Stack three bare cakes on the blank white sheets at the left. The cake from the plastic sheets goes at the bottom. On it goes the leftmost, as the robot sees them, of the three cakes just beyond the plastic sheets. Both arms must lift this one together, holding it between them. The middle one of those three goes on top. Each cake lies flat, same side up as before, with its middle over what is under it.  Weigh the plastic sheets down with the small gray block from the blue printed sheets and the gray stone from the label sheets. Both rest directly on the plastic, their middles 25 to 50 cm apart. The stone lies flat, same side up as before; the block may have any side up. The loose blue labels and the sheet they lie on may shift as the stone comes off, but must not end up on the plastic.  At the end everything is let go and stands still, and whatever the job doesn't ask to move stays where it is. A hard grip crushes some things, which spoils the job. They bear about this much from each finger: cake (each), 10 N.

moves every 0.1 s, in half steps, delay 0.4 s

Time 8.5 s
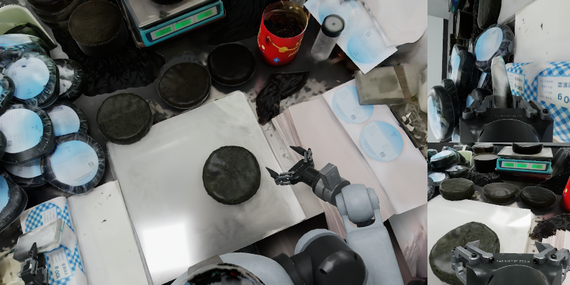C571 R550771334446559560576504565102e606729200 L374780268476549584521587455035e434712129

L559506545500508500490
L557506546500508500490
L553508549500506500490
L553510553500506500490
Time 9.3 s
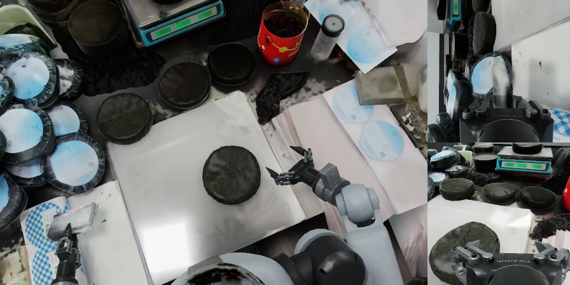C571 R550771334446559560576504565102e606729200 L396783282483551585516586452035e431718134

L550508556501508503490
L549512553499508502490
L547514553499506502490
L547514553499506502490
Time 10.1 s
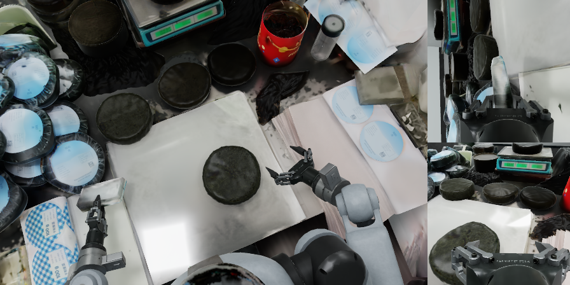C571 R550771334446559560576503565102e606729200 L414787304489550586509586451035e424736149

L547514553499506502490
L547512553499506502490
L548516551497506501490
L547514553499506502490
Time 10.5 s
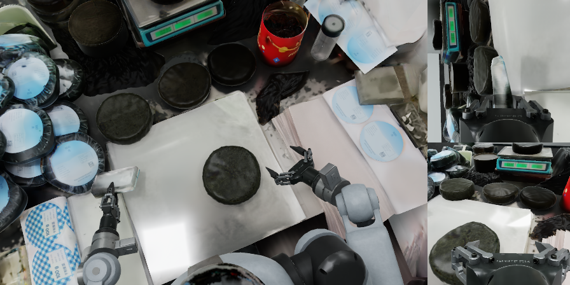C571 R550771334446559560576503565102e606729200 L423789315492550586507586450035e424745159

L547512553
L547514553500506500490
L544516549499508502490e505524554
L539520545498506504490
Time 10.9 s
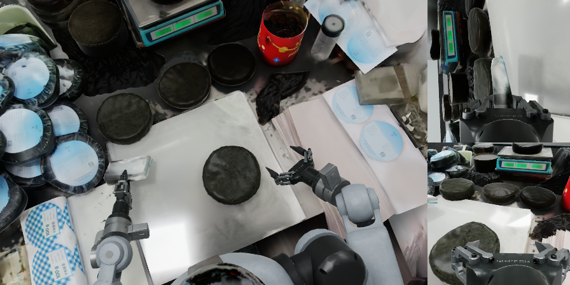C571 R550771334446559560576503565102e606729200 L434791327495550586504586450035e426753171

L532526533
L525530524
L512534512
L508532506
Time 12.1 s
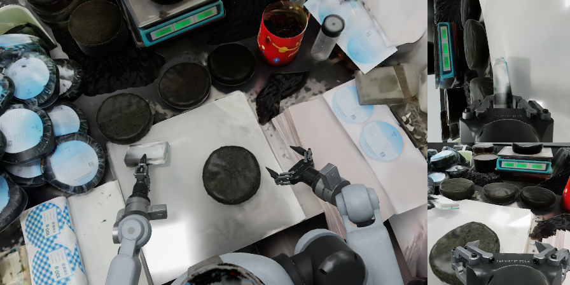C571 R550771334446559560576503565102e606729200 L445800340499549587501587451034e431761185

L502524490496500500514
L500524489497500501512
L502524490497500501526
L504522491496500500519
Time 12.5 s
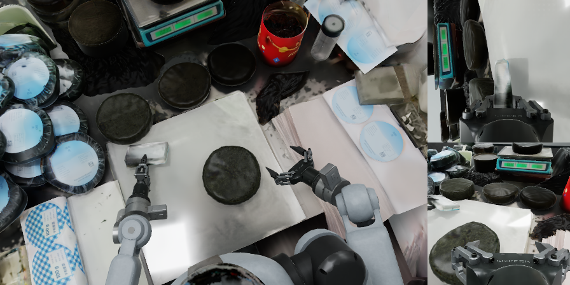C571 R550771334446559560576503565102e606729200 L445802341499549587501587451034e431761185

L503518493496502500513
L505514493
L505512493
L504510495
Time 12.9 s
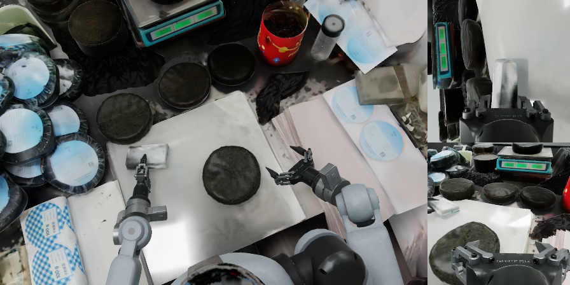C571 R550771334446559560576503565102e606729200 L444804340499549587501587451059e431760184

L504510495
L504508495
L502506496
L501504498
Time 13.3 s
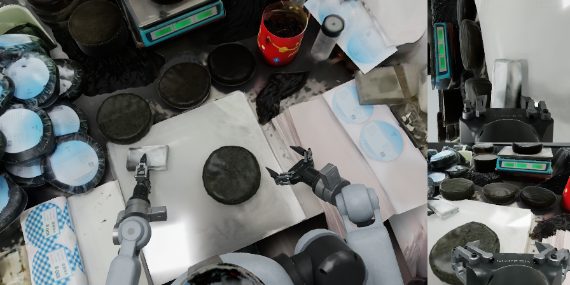C571 R550771334446559560576503565102e606729200 L444804340499550587501587450063e431760184

hold
hold
hold
hold
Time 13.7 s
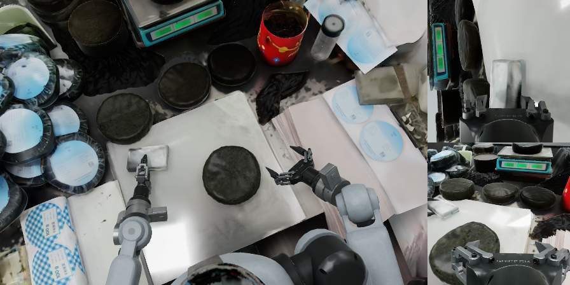C571 R550771334446559560576503565102e606729200 L445805339500551586501586449063e431760184

L501500483
L501498468
Re523480503 L501490461
Re528474505 L499488462
R497510507498490495484 L500470465
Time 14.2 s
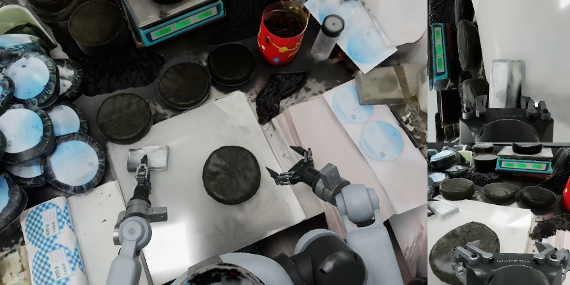C571 R550771334446559560576503565102e606729200 L445806338500551586501586449063e430760183

R494514519497484492484 L499454467
R496516529497480492473 L511444470
R495516528497480492482e578474588 L520448469499500497500
R496516531495480491473e579462590 L539458471491502490490
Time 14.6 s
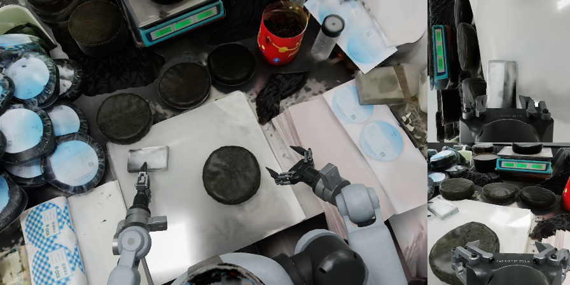C571 R550772334445560559575503566100e610727202 L445804331500551586500586449063e429757177

R495520526496480490482 L549468473485506485490
R496518529496480490473 L560474476484506482483
R495518528495480491482e552462592 L563476479484506482488
R496516529497480492473e551452594 L570480478484506482484
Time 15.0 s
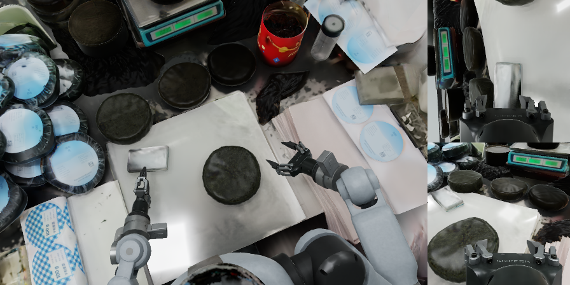C571 R549774339441564550565501576071e621725215 L448795325500553585502585447062e428755172

R497520527498480490482 L568480479483506484489
R494520524496480490473 L571482476482508481484
R492518523495480491482 L568478479484508482489
R490518518497482492478e526446587 L566480478484506482484
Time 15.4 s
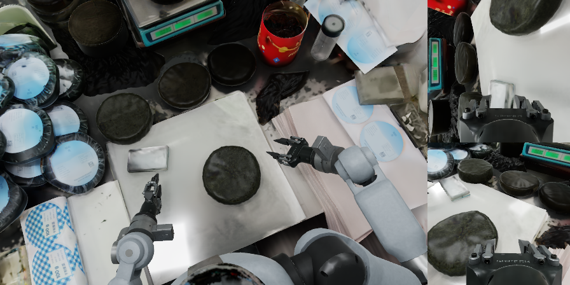C571 R547778344439569539553500585041e631720233 L459791319511563577509577436044e429756174

R489522515497482492486e522438586 L570482478484506482489
R490528504496482490494 L568484477482506481485
R488526502495484491500 L566484478484506482490
R489514500497490497500 L540486489491504490494
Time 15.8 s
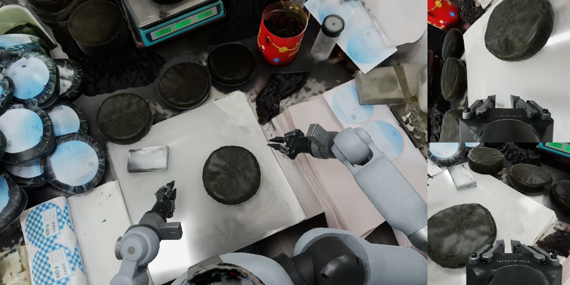C571 R546781348439574528541499591010e637713249 L473788314522571567514566426027e432759180

R490514498497490497500 L535496489491504492490e488504528
R486518492498490495500e502454551 L538500488488504488491e485504530
R488516493498490495500e501448553 L536506487487506490500
R492516492498492495500 L523514492491504492500
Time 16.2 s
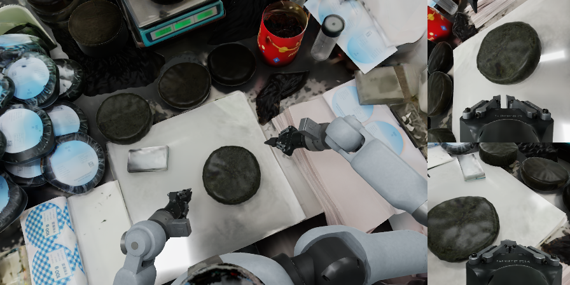C571 R544786349441578519529499596000e639704263 L485786309533575558518555418010e436762186

R494514498499494497500 L516518498492502492500
R494508499499496497500 L509522499493500495500e485498509
R497508501499498497500 L509518499495502496500e480498511
R497506501 L504516500
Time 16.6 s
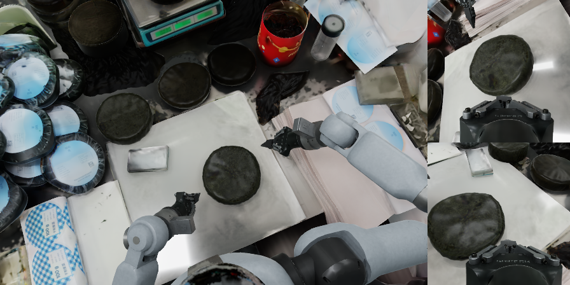C571 R541789347442580513522500598000e640698271 L492785307540576551519547414000e435763191

R497506501500498500500 L504516500494502498500
R496504500501498498500e495470526 L505514498494502498500
R497504501501498498500e496472524 L504512500497500497500
R498504499 L504510500
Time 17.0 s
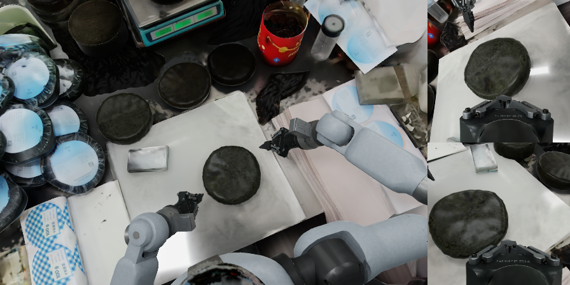C571 R540790346443581510518501598000e639694276 L494788307543576548520544413000e433763192

L503508497e487498505
L503504499e485498509
hold
hold
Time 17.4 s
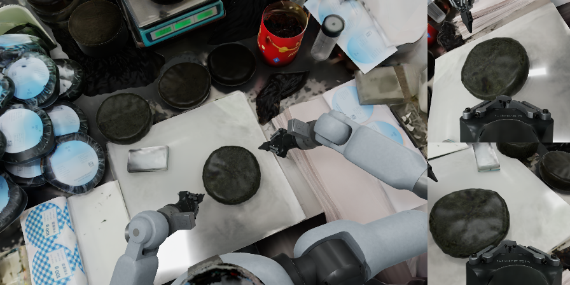C571 R539791345443582509516501599000e639691279 L495790307545576546520542412000e433763193

hold
hold
hold
hold
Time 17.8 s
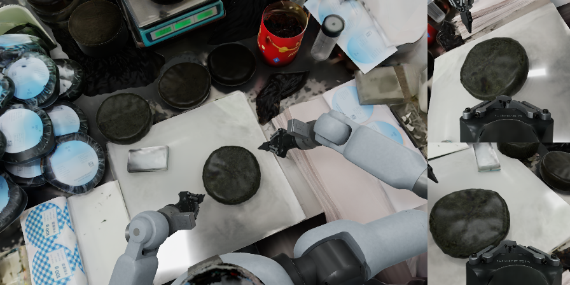C571 R539791346443582509516500599000e639691279 L495791307545576546520542411000e432763193

hold
R500506500 L500504500
R500510500 L502510501
R497510501 L502512501
R497506501 L502510496
R498506499 L503510497
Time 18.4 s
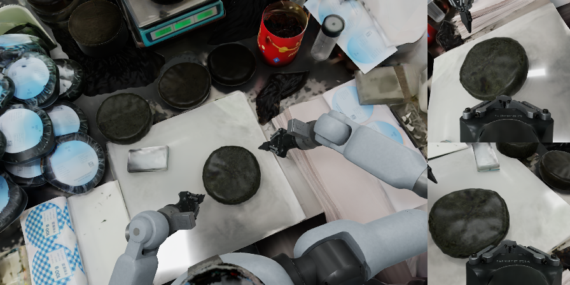C571 R539792346443582509516501599000e638691280 L495791307545576546520541411000e432763193

R498508499 L503512499
R496510498 L503514499e495500502
R498508499 L501508498e495500502
R497508501 L498510499
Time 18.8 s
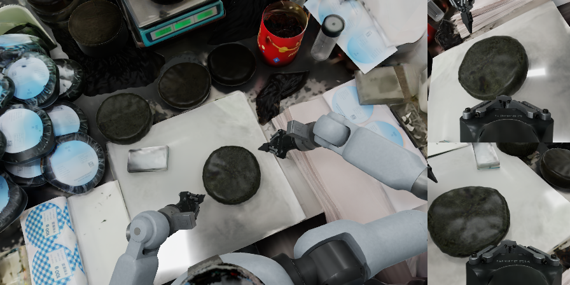C571 R539794346443582509516500599000e638693279 L496793307545576546520542411000e432763192

R497508501 L499510502
R496510498 L500514500
R498506499 L501510498
R498508499 L503510499
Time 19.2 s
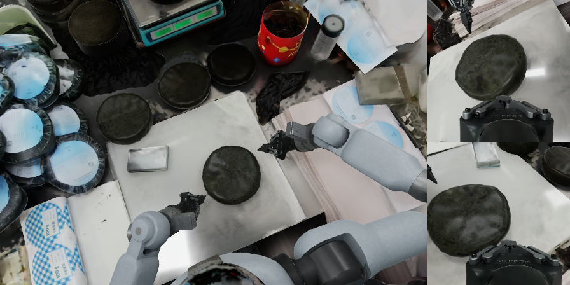C571 R539796345443582509516500599000e638695279 L496795307545577546520541411000e431762192

R498508499 L502510501
R496512498 L503512499
R498506499 L503508499
R498506499 L503510497
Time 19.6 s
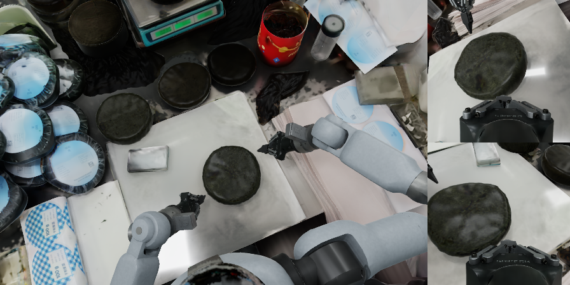C571 R539797345443582509516500599000e638698278 L496797307545577546520542411000e431762191

R498508499 L504510500
R496512498 L504514500
R496508500 L503508499
R496506500 L503510497
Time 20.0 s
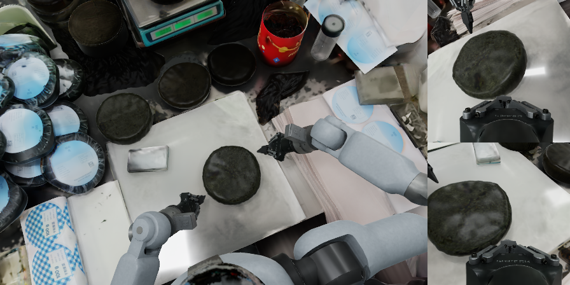C571 R539799345443582509516500599000e637700278 L496799307545577546520542411000e432762191

R497508501e498504506 L503510499
R496510498e496506505 L503514499
R497506501 L503508499
R497506503 L503508497
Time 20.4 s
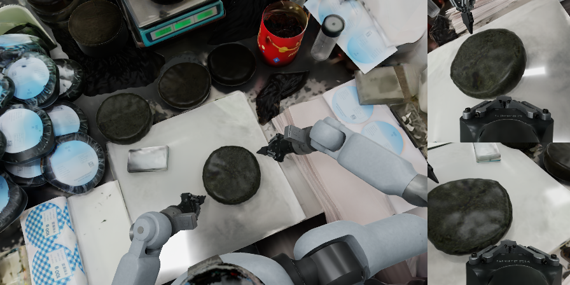C571 R539801345443582509517500599000e637702277 L496801307545577546520542411000e432762190

R497510501 L504510500
R498512499 L504514500
R497506501 L504510500
R497506501 L503508497
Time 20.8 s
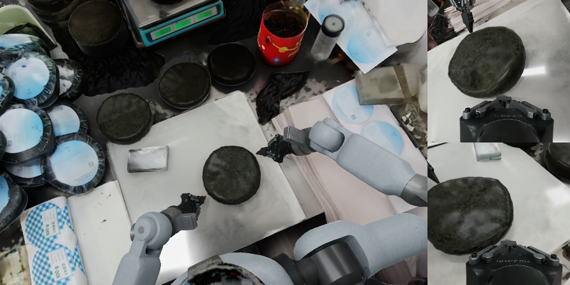C571 R539803345443582509516500599000e637703277 L496802308545577546520542411000e432762190

R496508500 L503510499
R494510498 L503512499
R496506498 L503510499
R496506498 L505508498
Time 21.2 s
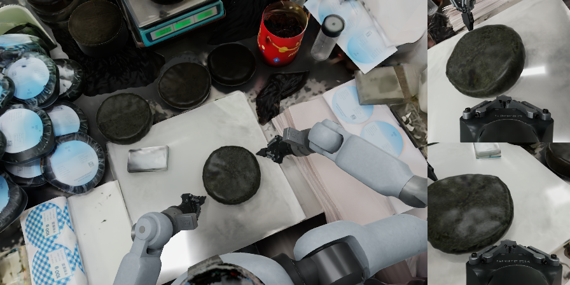C571 R539805345443582509517500599000e636705277 L496804308545577546520541411000e433762190

R496508500 L504510500
R496510500 L504512500
R496510500 L504514500
R496510498 L505512498
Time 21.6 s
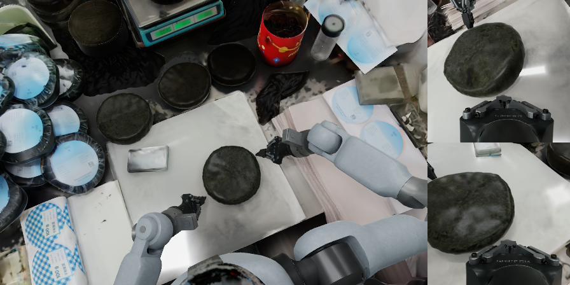C571 R539807345443582509517500599000e636706277 L496806308545577546520541411000e433762189

R494508498 L504510500
R494504498 L504506500
R494500499 L504504502
R494500499 L506502502e493500510
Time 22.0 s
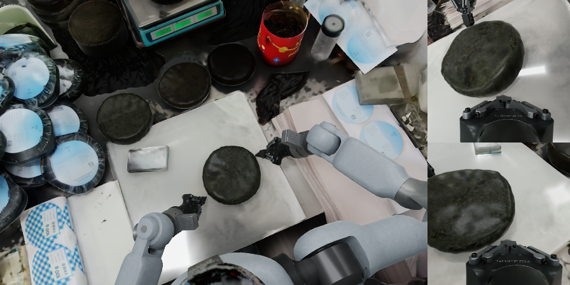C571 R538809345444582509517500599000e635708276 L497808308545577546520542411000e433762189

R494500498 L506500502e493500510
R494498498 L501500503
R493498497 L501500503
R493498497 L503500503
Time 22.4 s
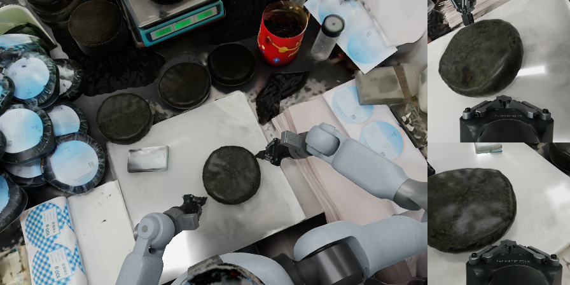C571 R538810344443582509516500599000e635709276 L497810308545577546520541411000e433762189

R493498497 L505500504
R494500498 L505500504
R494500498 L503500503
R494500498 L503498503
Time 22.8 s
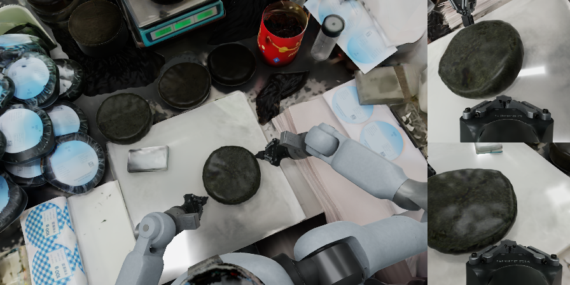C571 R537810344443582509517500599000e635710276 L498810309545577546520541411000e433762190

R493498497 L503498503
R493498495 L503498503
R493498495 L503500503
R494500493 L504500506
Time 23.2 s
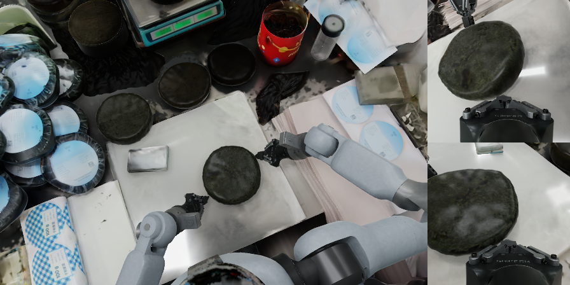C571 R537810343443582509516501599000e635710276 L499810309545577546520541411000e433763191

R500500500 L500500500
L500500500
hold
hold
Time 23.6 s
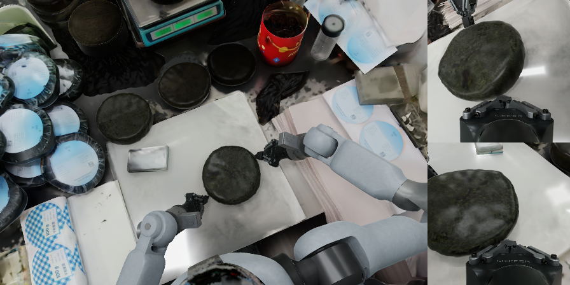C571 R536810343444582510517500599000e635710276 L499810309545577546520541411000e433763191

hold
L502500501
R496500498 L501500503
R495500496 L503500503
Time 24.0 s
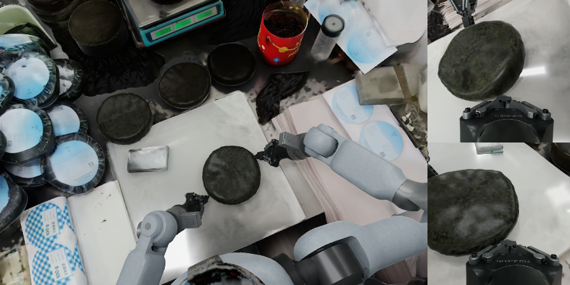C571 R537810343443582509517500599000e635710276 L499810309545577546520541411000e433763191

R495500496 L505500504
R495494496 L503492503
R495488496 L504486502
R497478497 L503474503
R498474495 L505468504
R498464495 L504458506
R498458495 L503452503
R497462497 L504454506
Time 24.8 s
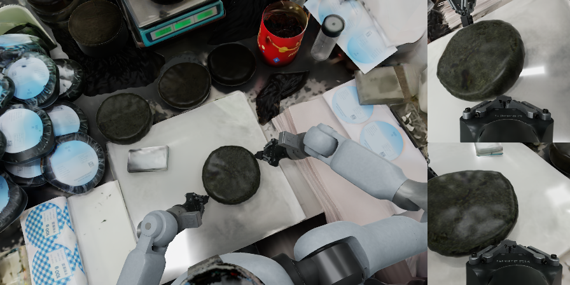C571 R536809343443582509517500599000e635709276 L499809309545577545521541411000e434763192

R498470495 L502462505
R498484495 L502476505
R498494495 L502486505
R497500492 L503494503
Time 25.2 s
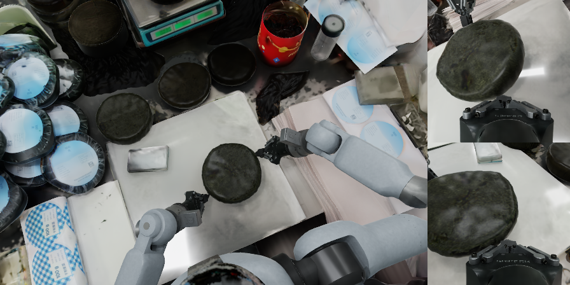C571 R536801344443582510517500599000e637703277 L499802309545577545520541411000e433763193

R497500492 L503494503
R496498494 L503494503
R496498494 L504494502
R496498494 L504496502
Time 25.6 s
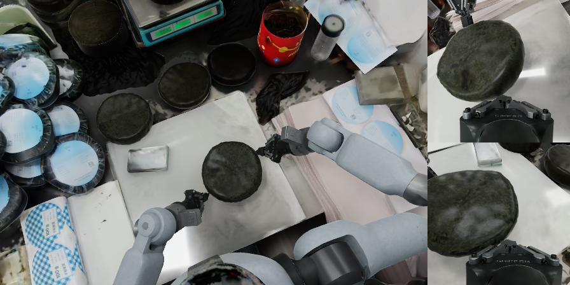C571 R536799344443582510517500599000e637700278 L499799310545577546520541411000e432763194

R496498494 L504498502
R496500494
R496500494
R495500496
R485500489 L493498497
R474498485 L482498492
R455496479500496500500 L467498481500496500500
R444496478500494500500 L460498476500494500500
R434494476500492504500 L454498470500494500500
R430494475500492504500 L450496470500492500500e498484445
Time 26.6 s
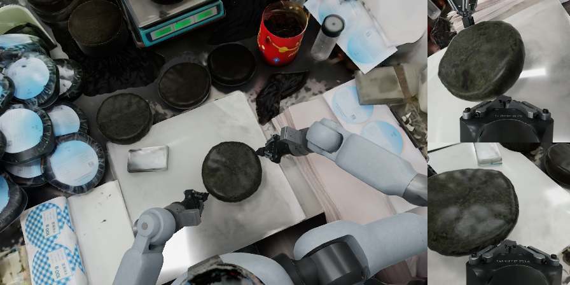C571 R536799343444582510517500599000e637701278 L498799309545577546520541411000e432763193

R430496475499492502500 L448496469500492500500e503484442
R429494474499490502500 L448498469500492500500
R429494474498490504500e472538525 L448498469500492500500
R429494474498492504500e471534527 L451498468500494500500
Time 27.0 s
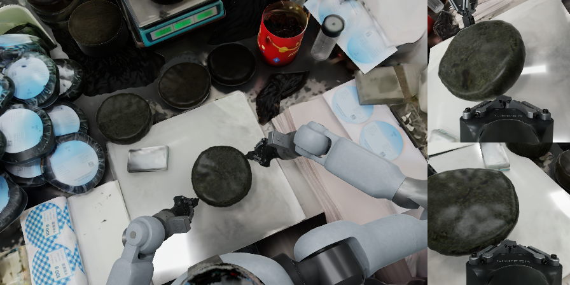C571 R526799340444583508514499599000e634710278 L489799305543577547524541412000e428760186

R430496475499492502500 L450496470500494500500
R430496475499490502500 L450498470500492500500
R431494473499490502500 L450498470502492501500
R431494473499492502500 L450498470500492500500
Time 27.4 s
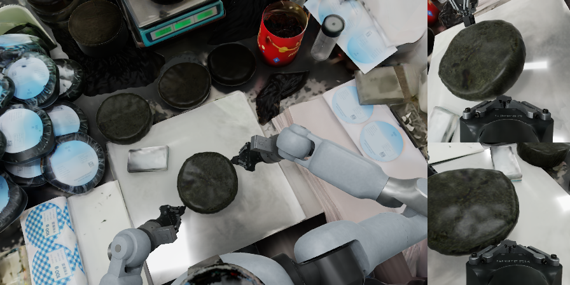C571 R513799335444582505508500600000e629719281 L479799298540577549529541413000e427756175

R429496472499492502500 L448496469500492500500
R436498471500488500500 L449494472502494501500
R437500469500488500500 L452496471502494501500
R434498472500490500500e454472576 L449496472500492500500
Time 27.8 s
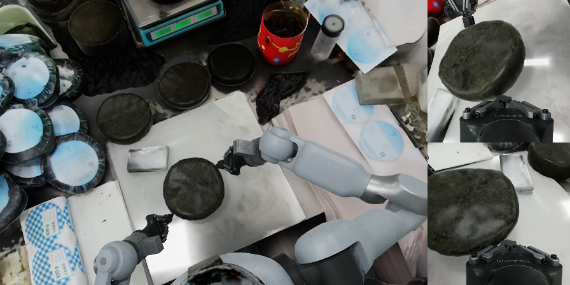C571 R500799331443582502503500600000e622725288 L468798292537577552533541415000e425749165

R434498472498490499500e448472576 L450496470500492500500
R434498472500490500500 L451496473502494501500
R433498474500490500500 L452498471500494500500
R435498470499490502500 L449498472500492500500
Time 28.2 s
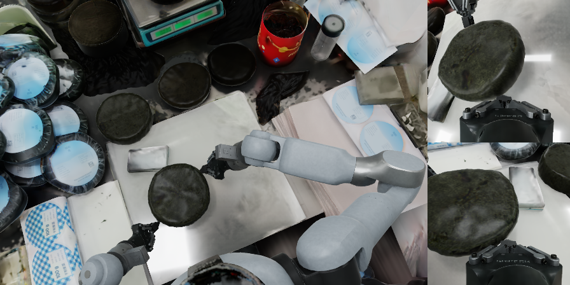C571 R486798326443582499497499600000e615719304 L457798285534577554539540417000e424742155

R432496471499490502500 L449496472502492501500
R433498469498490499500e432484552 L450498470500492500500
R432498471500490500500e429484550 L449500472500492500500
R434498472499490502500 L448498474500492500500
